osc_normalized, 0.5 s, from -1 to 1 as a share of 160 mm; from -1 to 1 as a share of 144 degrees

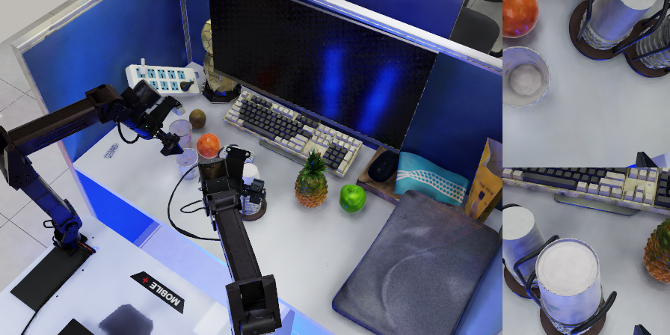R 316 -69 222, 78 18 -59, 24 -97 2, 74. L 311 156 222, 41 -33 -85, -29 -93 22, 83. Camera -294 -497 1241, 51 33 -79, 55 -84 0

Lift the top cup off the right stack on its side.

[0.001, 0.001, 0.002, 0.000, 0.000, 0.000, -0.65, -0.172, -0.072, 0.074, -0.030, 0.149, 0.016, -0.87]
